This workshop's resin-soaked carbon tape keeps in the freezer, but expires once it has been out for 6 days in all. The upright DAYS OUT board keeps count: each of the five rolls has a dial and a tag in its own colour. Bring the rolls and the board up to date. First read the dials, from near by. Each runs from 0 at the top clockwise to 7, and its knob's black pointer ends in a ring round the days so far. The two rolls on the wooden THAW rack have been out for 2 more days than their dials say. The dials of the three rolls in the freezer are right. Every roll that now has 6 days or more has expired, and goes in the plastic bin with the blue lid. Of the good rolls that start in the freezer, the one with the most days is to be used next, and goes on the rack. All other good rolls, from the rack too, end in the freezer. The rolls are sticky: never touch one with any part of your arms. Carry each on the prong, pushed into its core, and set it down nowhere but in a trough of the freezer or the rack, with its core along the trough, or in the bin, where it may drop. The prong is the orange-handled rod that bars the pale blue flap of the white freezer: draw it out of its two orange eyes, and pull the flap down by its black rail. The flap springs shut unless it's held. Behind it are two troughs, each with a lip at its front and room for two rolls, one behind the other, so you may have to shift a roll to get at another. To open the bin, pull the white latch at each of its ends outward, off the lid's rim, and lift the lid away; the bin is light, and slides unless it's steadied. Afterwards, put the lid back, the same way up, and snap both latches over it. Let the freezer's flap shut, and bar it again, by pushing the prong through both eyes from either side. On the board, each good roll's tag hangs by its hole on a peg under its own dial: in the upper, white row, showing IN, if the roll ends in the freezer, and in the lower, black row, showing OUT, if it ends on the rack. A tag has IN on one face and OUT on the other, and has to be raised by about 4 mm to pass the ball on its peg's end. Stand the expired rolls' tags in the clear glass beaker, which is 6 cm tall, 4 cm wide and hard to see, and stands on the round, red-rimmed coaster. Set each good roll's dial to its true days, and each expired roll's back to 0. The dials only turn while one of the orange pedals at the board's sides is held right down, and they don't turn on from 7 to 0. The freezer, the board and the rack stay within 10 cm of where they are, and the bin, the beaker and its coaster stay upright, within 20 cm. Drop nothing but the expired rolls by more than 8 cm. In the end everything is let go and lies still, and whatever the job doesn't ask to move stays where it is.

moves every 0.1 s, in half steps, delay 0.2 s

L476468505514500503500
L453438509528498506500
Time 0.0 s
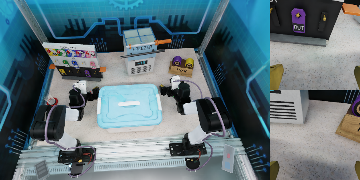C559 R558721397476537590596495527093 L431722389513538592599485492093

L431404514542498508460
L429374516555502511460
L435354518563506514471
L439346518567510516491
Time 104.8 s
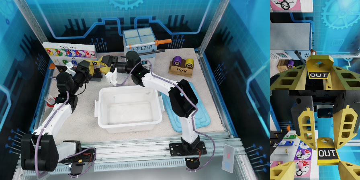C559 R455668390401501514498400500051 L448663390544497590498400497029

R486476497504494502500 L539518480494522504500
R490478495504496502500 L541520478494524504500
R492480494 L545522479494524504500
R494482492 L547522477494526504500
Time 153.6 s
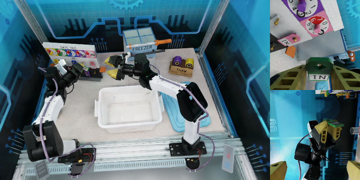C559 R465666385401501517501600500073 L434676394549518585539408497029

L557446485497500446500
L536456494500496460500
L528460500500494466500
L522468503502492470500
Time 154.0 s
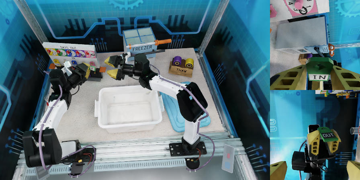C559 R465666385401501517501600500073 L445670389556509582515401500029

L524470501502492474500
L514474505503492480500
L510476507505490486500
L508480506507490490500
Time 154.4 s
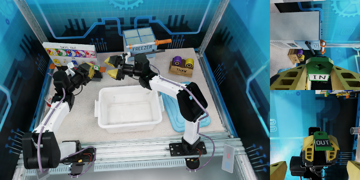C559 R465666385401501517501600500073 L450668388558504582504400503029

L512484505506490492500
L512484505506492494500
L512482507506492494500
L512482507506492494500
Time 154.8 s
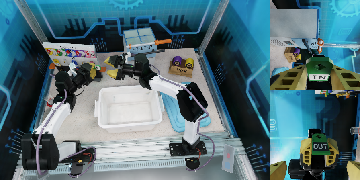C559 R465666385401501517501600500073 L452668387557503582501400503029

L508484506506490494500
L502484508506490496500
L495484510508490496500
L495486510506492496500
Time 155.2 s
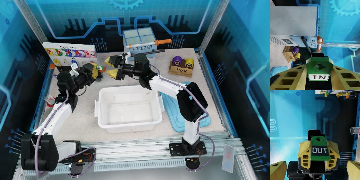C559 R465666385401501517501600500073 L454667387557503582500400504029

L495486510506492496500
L497486510506492496500
L498488508506494498500
L500492506504496498500
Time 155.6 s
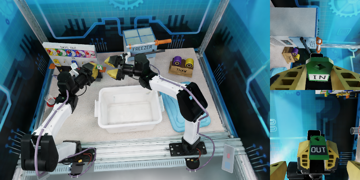C559 R465666385401501517501600500073 L454666387555502583499400502029

L498498504
L500502504
L502506502
L502508502
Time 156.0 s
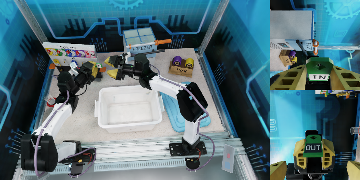C559 R465666385401501517501600500073 L453664388554499584498400500029

L502508502
L502508502
L500508502
L500506500
L500504500
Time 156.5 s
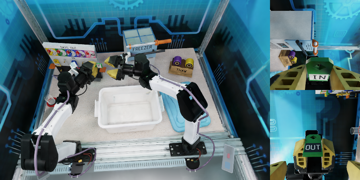C559 R465666385401501517501600500073 L453665388554499584498400500029

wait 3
R492500502500502500500
R486502505500506500500
R478500507500506498500
R473502508498508498500
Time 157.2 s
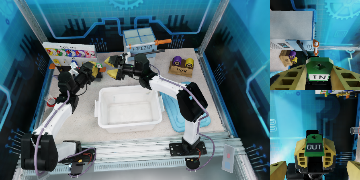C559 R465666386402501517501600501073 L453665388554499584498400500029

R470508504498506498500
R468514500496504496500
R472518500494504494500
R476518501494504494500
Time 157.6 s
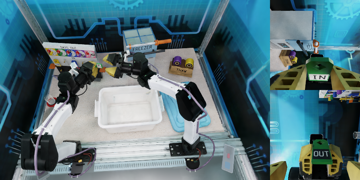C559 R462664387402499520499600502073 L453665388554499584498400500029

R476514497496502496500
R474514494
R478516497496502496500
R482518497496502496500
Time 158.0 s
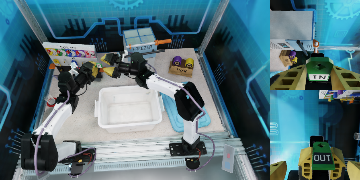C559 R460663387402499521499600502073 L453665388554499584498400500029

R488518497496502496500
R488518497496500496500
R488518497496500496500
R488518495496500496500
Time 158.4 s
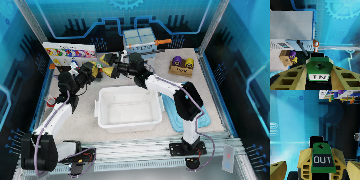C559 R459664387402499522499600502073 L453665388554499584498400500029

R490514495
R494508498
R498504500
hold
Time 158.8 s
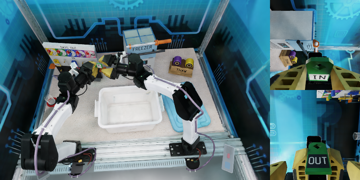C559 R458665386402501522501600500073 L453665388554499584498400500029

hold
hold
hold
R500500500500500500460
R500500500500500500460
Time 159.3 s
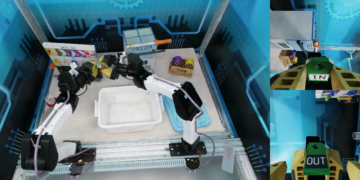C559 R458666387402501522501600500073 L453665388554499584498400500029

R500500500500500500470
R500500500500500500490
R500500500500500500495
R500498500500500500495
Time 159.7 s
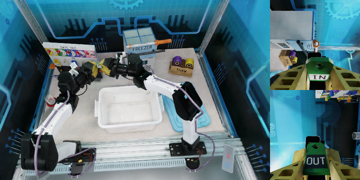C559 R458666387402501522501600500030 L453665388554499584498400500029

R500498500500500500495
R500500500500500500505
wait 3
L500500500500500500531
L500500500500500500531
L500500500500500500518
hold
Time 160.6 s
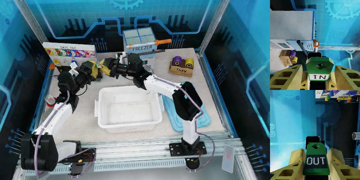C559 R458666387402501522501600500029 L453665388554500584498400501058

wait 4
R500498500545500491500
R500498500589500479500
R500498500626500471500
R500498500644500468500
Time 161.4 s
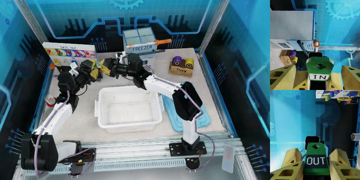C559 R458666387402501522505599514030 L453665388554500584498400501059

R502500500652502465500
R502502498658502463500
R502502498660502463500
R502502498660502463500
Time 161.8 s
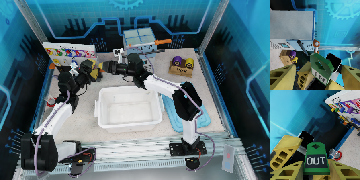C559 R458666387403501522517565574030 L453665388554500584498400501059

R502502498660502463500
R502502498660502463500
R502502498662502463500
R502502498662502463500
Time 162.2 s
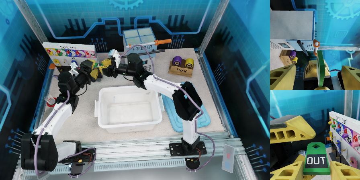C559 R458666387402501522522493597030 L453665388554500584498400501059

R502500498660502463500
R502502498660502463500
R500502498660502463500
R500502496660502463500
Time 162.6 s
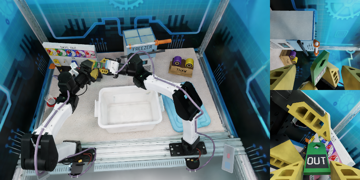C559 R458666388402500522514424564030 L453665388554500584498400501059

R500502496616500473500
R500502496571500484500
R502502496537500492500
R502502496518500495500
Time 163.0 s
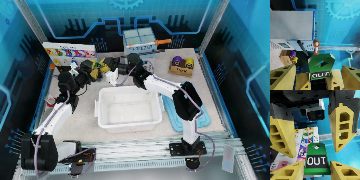C559 R458665388402500521501400507030 L453665388554500584498400501059

R500502496510500499500
R502502496
R502502498
hold
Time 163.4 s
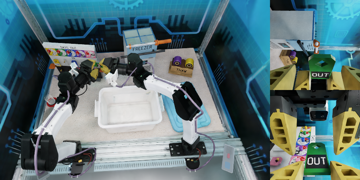C559 R458665388402500521499400499030 L453665388554500584498400501059

hold
R502502498
R502502498
R500502498
hold
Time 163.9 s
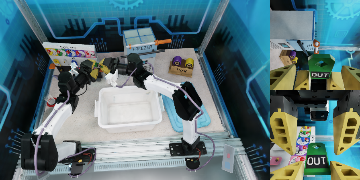C559 R458666388402501521499400499030 L453665388554500584498400501059

hold
hold
hold
hold
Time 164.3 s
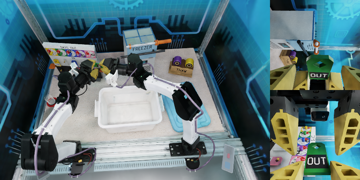C559 R458666388402500521499400498030 L453665388554500584498400501059

L502498502502502498500
L504498506504504498500
L504498506
L504496502
L504490498
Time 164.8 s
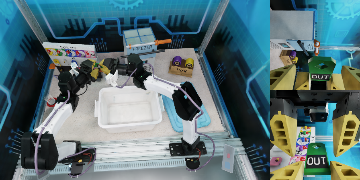C559 R458666388402500521500400498030 L454666389554500584498400501059

L502490498
L502492498502502498465
L502494498502500498465
L502494498502500498481
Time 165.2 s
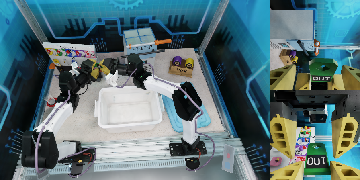C559 R458666388402500521500400499030 L454666389555499584498400500043

L500498498500500498495
R502496500 L498498500500500498495
L500498498500500498495
L502498498500500498505
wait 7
R500498500500500500540
R500498500500500500540
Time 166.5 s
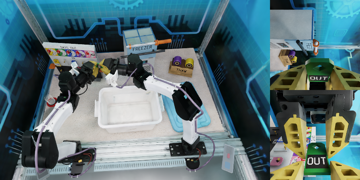C559 R458666388402500521499400499029 L454665389555498584498400499029

R500498500500500500528
R500498500500500500506 L498504500
L498506500
L498506500
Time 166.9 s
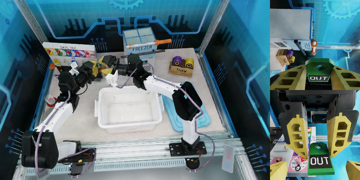C559 R458666388402500521499400499073 L454665389555497583495400499030

L500506500
L500504500
hold
L498504500
R516498497
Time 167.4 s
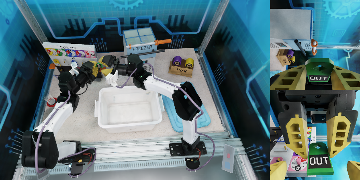C559 R458666388402500521499400499073 L454665389555497583496400499030

R530498494
R543498490
R549490487
R540482494
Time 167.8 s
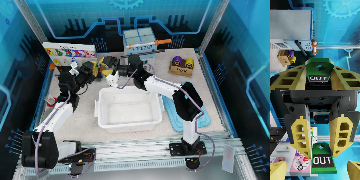C559 R460668386402502521498400501073 L454665389555497583497400498030

R526482496
R512486493504496502500 L480520507501500516500
R506494492502494500500 L459538516504498532500
R506496492 L441554523507498545500
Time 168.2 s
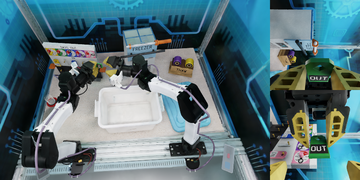C559 R464667386403501523499400500073 L454665389555498584498400499030

R506496494 L438566526507498550500
R506496496 L444572529505502554500
R504498498 L446572527505504554500
L446568527507504556500
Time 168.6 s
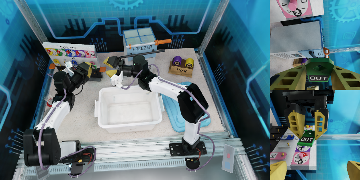C559 R464666386402501521499400500073 L442673392549507587521402496030

L444560529509506557500
L442554531511506557500
L440548533511506557500
L440544533513504557500
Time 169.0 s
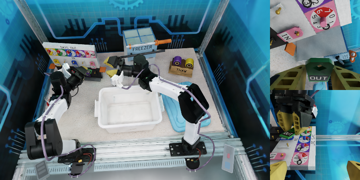C559 R465666385402501521499400500073 L432686395544520587547412496030

L440544535513504557500
L438546534513504557500
L432546538513502557500
L430546538513500557500
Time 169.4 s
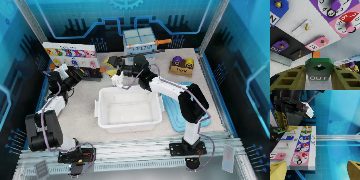C559 R465666385402501521499400499073 L423695399538528588569428493030

L425544542515500557500
L421540543517498559500
L419534547518496561500
L417528547520496561500
